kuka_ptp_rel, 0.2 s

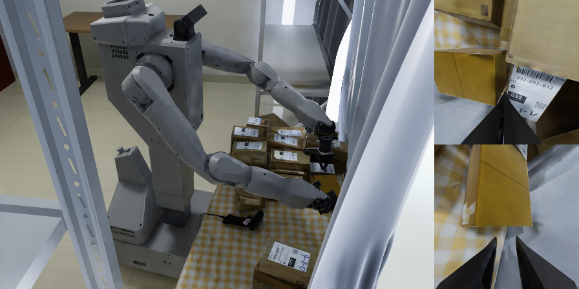R joints -48 -16 60 36 21 31 29, 780 -31 78, 36 70 -61, 70 23 67, 32. L joints 63 32 -85 -56 -36 -43 45, 725 184 109, 9 -25 -97, -30 92 -26, 0. Torso joints -446. Base. Camera 619 -1333 1225, -23 79 -56, 96 28 0

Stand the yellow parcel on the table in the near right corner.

R: PTP_REL {A1 -0.06, A2 1.30, A3 0.45, A4 -2.85, A5 0.59, A6 1.25, A7 -1.17}
R: GRIP(32.5)
L: PTP_REL {A1 -0.66, A2 -0.82, A3 -0.43, A4 1.45, A5 -0.92, A6 -0.27, A7 -1.29}
